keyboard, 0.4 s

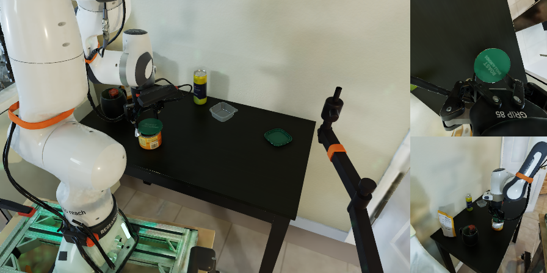R -207 711 875, -1 100 -2, -78 -2 -62, 81. Camera 792, 1 66 75, 100 -1 0

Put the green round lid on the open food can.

> a1 f14 w1 x40
